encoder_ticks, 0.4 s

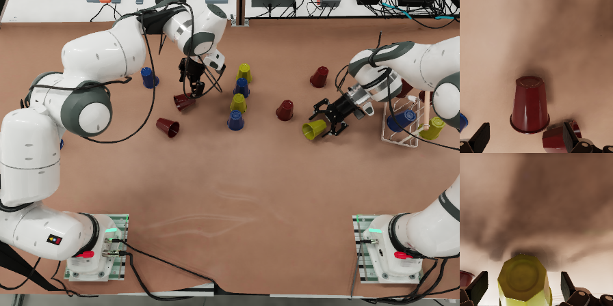R joints 13 31 -5 -125 56 117 24, 412 -305 20, -38 66 -65, -87 -49 1, 87. L joints -18 50 -24 -72 28 91 14, 549 215 95, -22 39 -89, -87 -48 0, 88. Camera -52 24 1048, 33 2 -94, 0 -100 -2
2197,2397,1992,622,2683,3378,2318,87,1841,2616,1780,1229,2369,3087,2206,88

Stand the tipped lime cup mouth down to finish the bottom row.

2197,2386,1991,613,2685,3379,2320,48,1841,2616,1780,1229,2369,3088,2206,88
